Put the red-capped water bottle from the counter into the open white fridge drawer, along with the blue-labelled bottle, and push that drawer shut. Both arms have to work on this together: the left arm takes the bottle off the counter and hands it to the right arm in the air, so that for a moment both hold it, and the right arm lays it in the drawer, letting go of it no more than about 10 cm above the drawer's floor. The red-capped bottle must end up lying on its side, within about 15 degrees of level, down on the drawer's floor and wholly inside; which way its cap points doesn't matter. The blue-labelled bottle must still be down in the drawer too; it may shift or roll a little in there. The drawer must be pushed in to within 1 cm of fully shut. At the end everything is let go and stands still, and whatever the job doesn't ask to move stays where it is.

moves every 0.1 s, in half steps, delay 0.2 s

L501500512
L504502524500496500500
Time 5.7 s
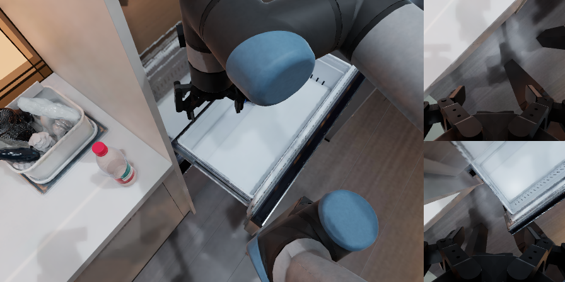C565 R499620320502600496598499521085 L423620222501600497598499518085

L510504559500492500500
L516508583500488500500
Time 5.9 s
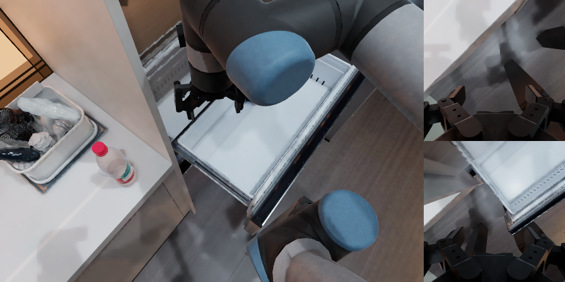C565 R499620320502600496598499521085 L423620222501600497598499518085

L520510614502484500500
L523510624502482500500
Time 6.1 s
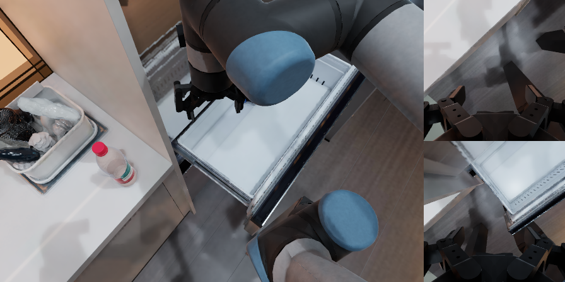C565 R499620320502600496598499521085 L424620228501600497598499521085

L524510634502482502500
L526510634500482502500
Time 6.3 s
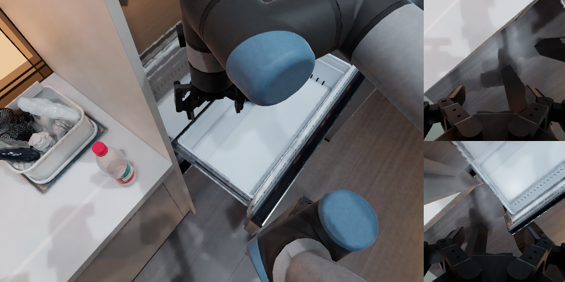C565 R499620320502600496598499521085 L426621239501600498597499526085

L524512634500482502500
L524512634500482500500
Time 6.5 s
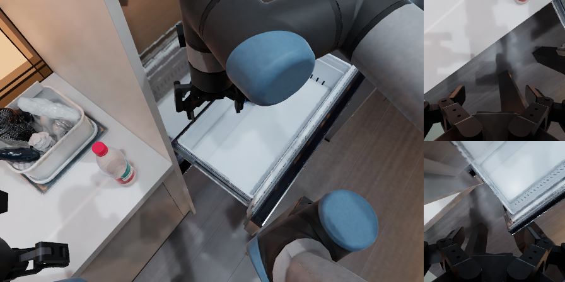C565 R499620320502600496598499521085 L428622251501600499595500531085

L522512634502482500500
L525512632502482500500
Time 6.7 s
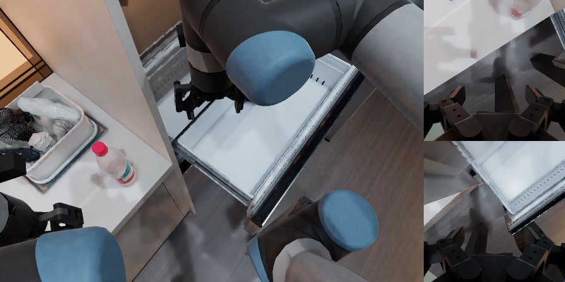C565 R499620320502600496598499521085 L430622263500600499593500537085

L523514628500484500500
L523518622500486500500
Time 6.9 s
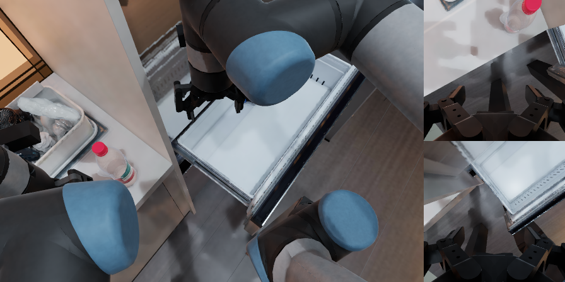C565 R499620320502600496598499521085 L432623276500600499591500542085

L519522602500490500500
L516524585
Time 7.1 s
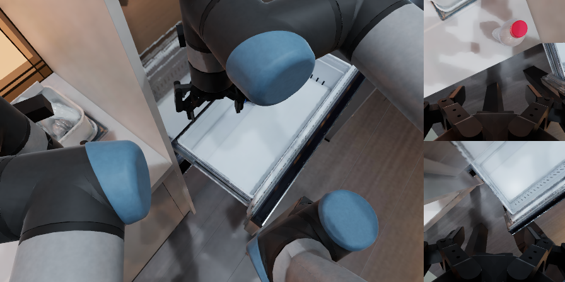C565 R499620320502600496598499521085 L434624287500600500588500547085

L510520555
L507514537
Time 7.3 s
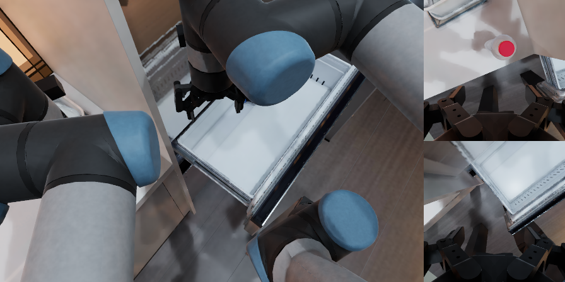C565 R499620320502600496598499521085 L436626296500600500587500549085

L505508512
L504506506
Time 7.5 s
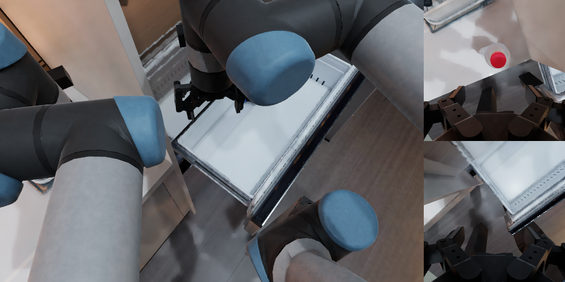C565 R499620320502600496598499521085 L437628301500600500587500550085

hold
hold
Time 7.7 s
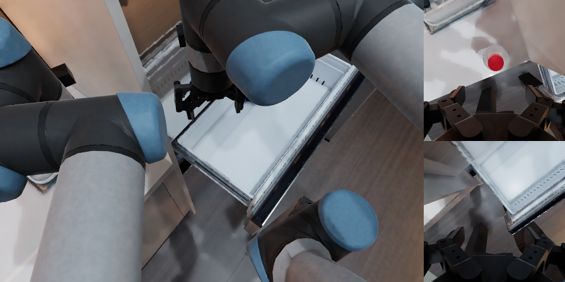C565 R499620320502600496598499521085 L437628303500600500587500550085

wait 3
L498508502
L496514506
L491528513
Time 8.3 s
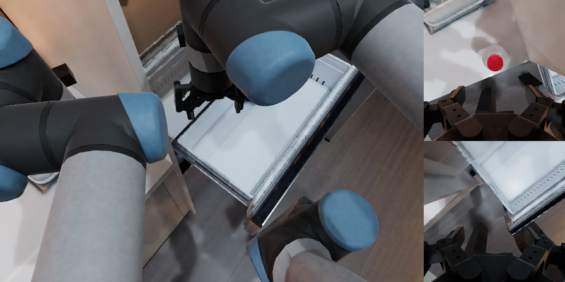C565 R499620320502600496598499521085 L437628303500600500587500550085

L488540521
L486554525
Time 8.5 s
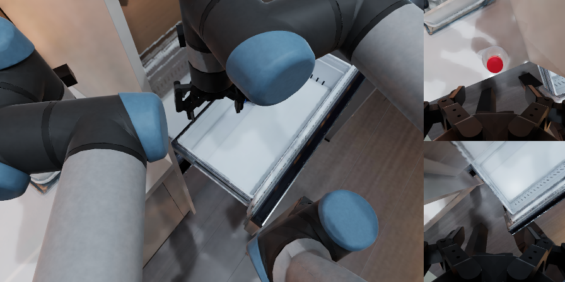C565 R499620320502600496598499521085 L437630304500600500587500550085

L486558525
L487552517500500500495
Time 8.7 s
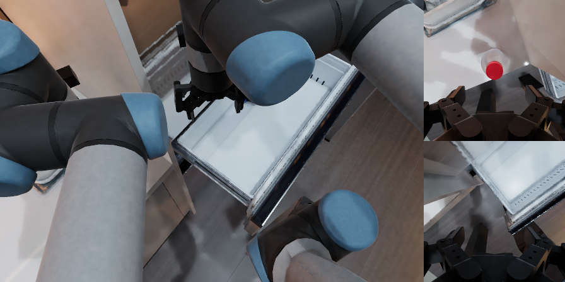C565 R499620320502600496598499521085 L436633306500600500587500550085

L489544511500500500495
L492530505498500500460
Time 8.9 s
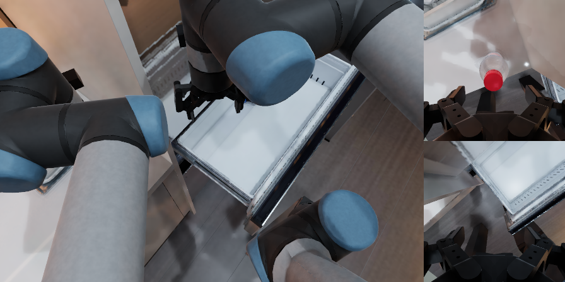C565 R499620320502600496598499521085 L435639308500600500587500550085

L494522504498500500460
L496510500500500500460
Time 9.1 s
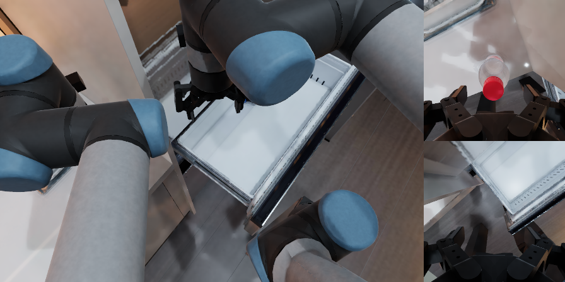C565 R499620320502600496598499521085 L434642309500600500587500550079

L496504498500500500460
L498502498500500500460
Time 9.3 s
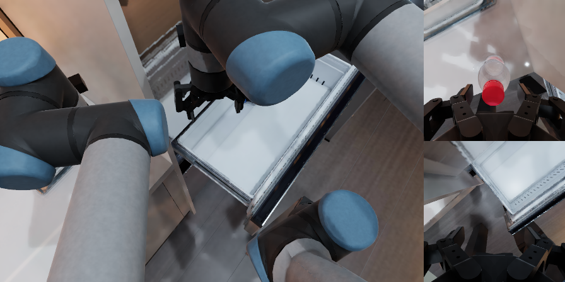C565 R499620320502600496598499521085 L434643310500600500587500550063

L498500498500500500464
L498500498500500500473
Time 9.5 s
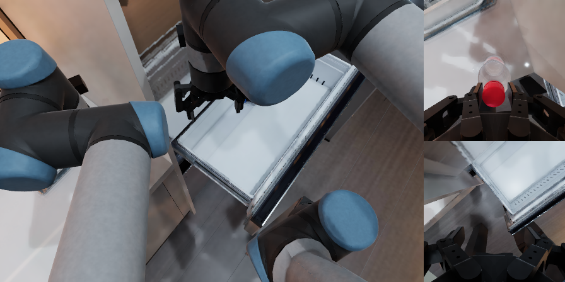C565 R499620320502600496598499521085 L434644310500600500587500550032

L498498498500500500473
L498498498500500500473
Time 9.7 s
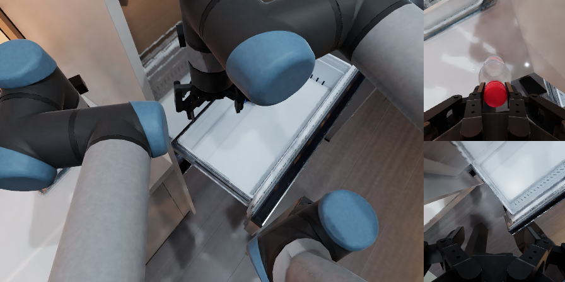C565 R499620320502600496598499521085 L434644310500600500587500550027

hold
hold
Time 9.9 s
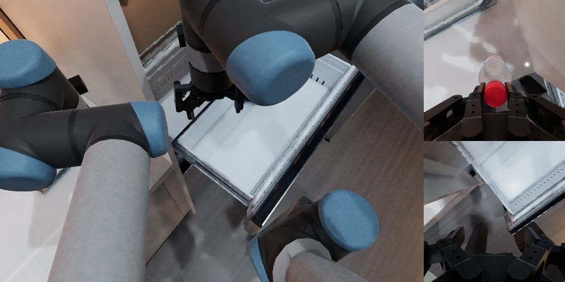C565 R499620320502600496598499521085 L434644310500600500587500550027

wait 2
R498504496496504502500 L500492500
R499508492492508501500 L500484500
R495518480480520505500 L505468492502498498490
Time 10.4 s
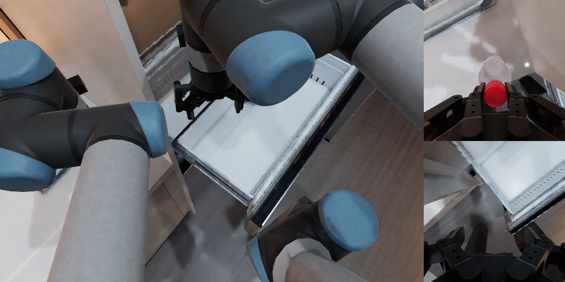C565 R499620320502600495598499520085 L434644310500600500587500550027

R492528471471528508500 L511456487504498494490
R489536463461540511500 L529454462513492485490
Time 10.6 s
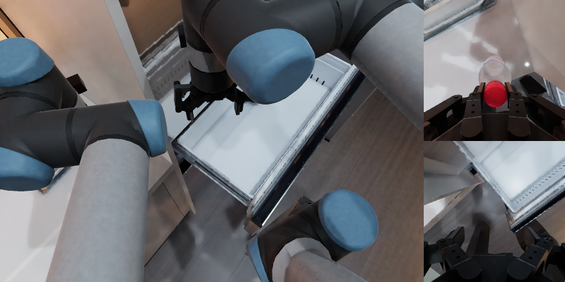C565 R498621319501600492598500517085 L434643309500600500587500550027

R489542459457544511500 L542462441520488475490
R489544455455546511500 L560476418531484464490
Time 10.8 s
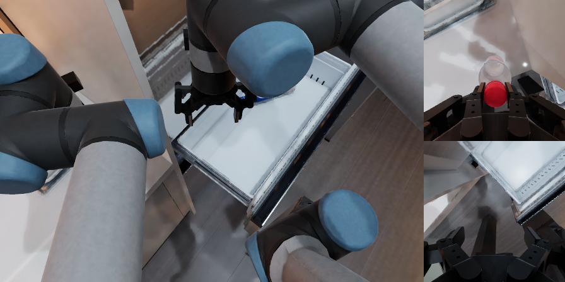C565 R498623317499599485599503511085 L434640308501600501586499550027

R487544455455546513500 L570484413535482460490
R487542455455546513500 L577492411537480457490
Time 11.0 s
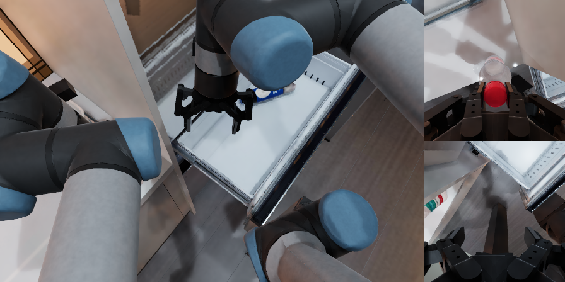C565 R496627313490595470599508493085 L439636302511599509583486554027

R487542457453546513500 L578494415535478456490
R487542457453546513500 L578496417535480456490
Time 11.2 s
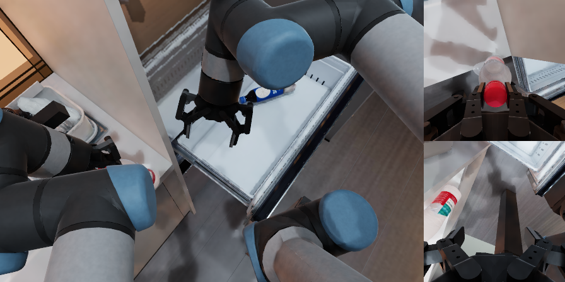C565 R495631309482590459597510477085 L446635293523595521577469555027

R485542457455546513500 L580496420535480456490
R487538461459542511500 L571496427533482460490
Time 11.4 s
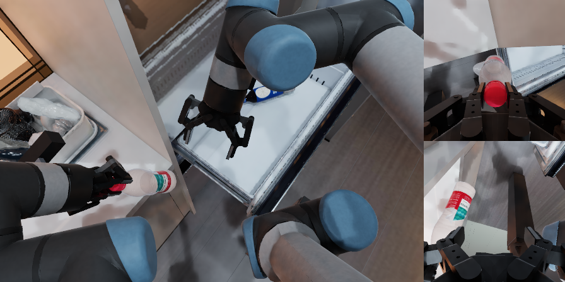C565 R494634305472582450592509462085 L453634286534588533568453556027

R488534465463538509500 L563496434529482464490
R494524475473526506500 L543498455520488475490
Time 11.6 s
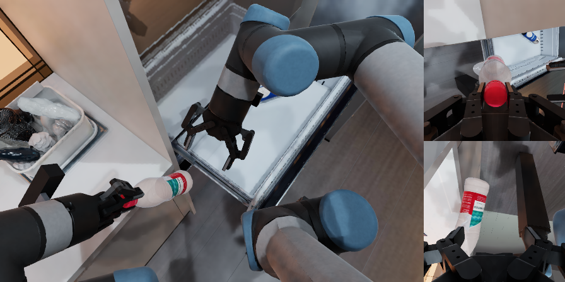C565 R493638301461573444586507449085 L460634279543579545558438554027

R495516482482518505500 L530498470513492483490
R499508492492508501500 L513500489505498492490
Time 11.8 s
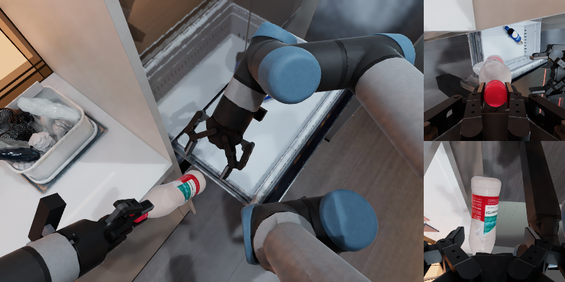C565 R492641298453566441579503439085 L466634273548569554548428550027

R498504496496504502500 L506500494
hold
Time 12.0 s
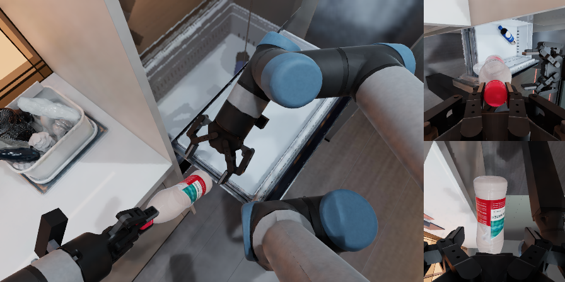C565 R491642297449562441576501435085 L468634271550565557544424549027

hold
hold
